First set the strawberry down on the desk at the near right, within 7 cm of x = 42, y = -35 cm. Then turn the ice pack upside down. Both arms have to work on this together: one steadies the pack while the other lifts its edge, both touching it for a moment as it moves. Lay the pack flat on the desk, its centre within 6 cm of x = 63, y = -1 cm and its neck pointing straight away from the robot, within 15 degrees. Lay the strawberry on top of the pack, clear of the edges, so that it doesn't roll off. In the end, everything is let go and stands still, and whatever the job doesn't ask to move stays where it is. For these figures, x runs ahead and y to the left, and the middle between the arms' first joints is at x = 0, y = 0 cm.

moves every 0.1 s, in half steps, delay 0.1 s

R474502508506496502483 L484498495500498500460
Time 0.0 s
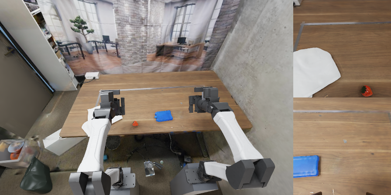C548 R575664370495569572600501506074 L449660365496566575600501504073

R447506518510492501483 L467496488500494500460
R401526515510480503494 L451494483500490500460
R368552505504470502507 L440492478500488500462
R353574496498468502500 L451496479498492500483
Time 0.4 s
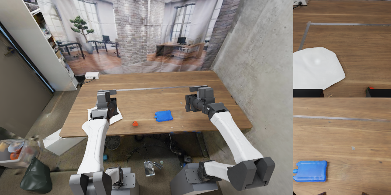C548 R561664372485564575598501518057 L441659364491564576599500512000

R351580496496468500500 L463498480496494500500
R352586500496468500500 L483502485
R354596500494468496500 L497504488494504498500
R355598496494468496500 L503508488494506498500
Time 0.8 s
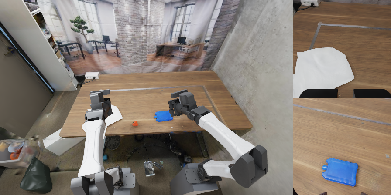C548 R535672370467563570591502541056 L436657363487563576599501517000

R353594496494468496500 L505508488494506498500
R353590496496466496500 L503510488494504498500
R351586496496466496500 L503510488492504499500
R350576498498464498500 L503510488494504500500
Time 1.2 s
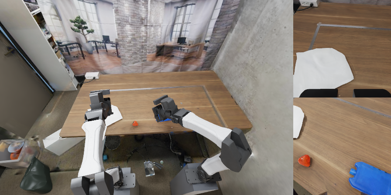C548 R511685368456567560581502558056 L436657363488564576599500516000

R346566498500462500500 L503508490494502500500
R361566493500464498500 L502504494
R377574488496466496500 L502504496
R409566488496474494500
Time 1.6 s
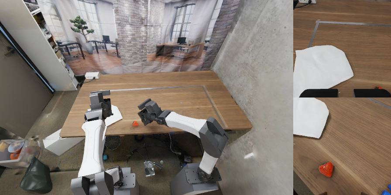C548 R488693368446566552570502571056 L436658361489566574599501515000

R433558490496480494500
R463542492498486494500
R482532493498490494500
R491530493498494494500
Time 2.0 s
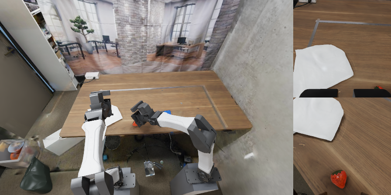C548 R481697368443566548566502575056 L436658361489566574599501515000

R493532490496494494500
R493534490496494494500
R495534490496494494500
R495532490496494494500
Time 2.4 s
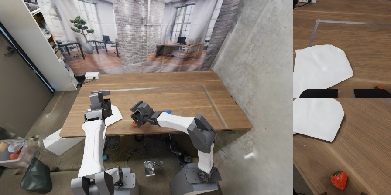C548 R480698368443567548565502576056 L436658361489566574599501515000

R497522492496496496500
R498512494
R500504498
hold
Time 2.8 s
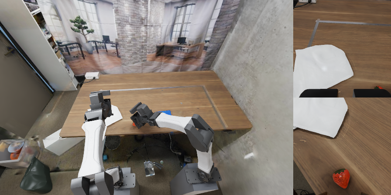C548 R480701367443568545564502577056 L436658361489566574599501515000

hold
R485508511502500500506
R468514524502502500506
R454524533502502502500
R452528535
